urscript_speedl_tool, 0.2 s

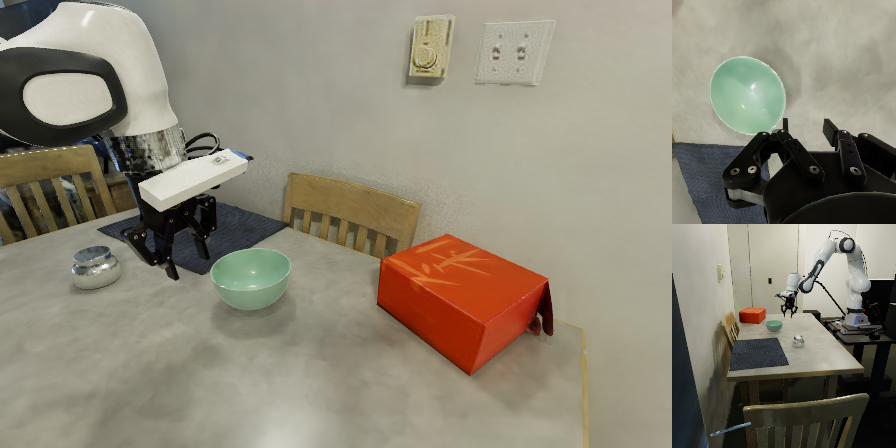R -228 283 456, 8 99 10, -55 13 -82, 52. Camera 414, 1 41 91, 100 -3 0

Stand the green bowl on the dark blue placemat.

speedl(in_tool([0.001, -0.002, -0.002, 0.00, 0.00, 0.00]), a=5)
rq_move(102)
